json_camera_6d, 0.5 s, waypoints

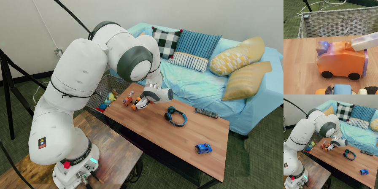R -34 52 978, -61 13 78, 60 -57 56, 75. Camera 820, 0 -68 -73
{"arm": {"position": [-0.034, 0.052, 0.978], "rotation": [-0.517, -0.810, -0.276, 0.596, -0.572, 0.563], "gripper": 0.075}}

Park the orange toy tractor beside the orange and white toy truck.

{"arm": {"position": [-0.038, 0.062, 0.988], "rotation": [-0.516, -0.814, -0.268, 0.595, -0.565, 0.572], "gripper": 0.035}}
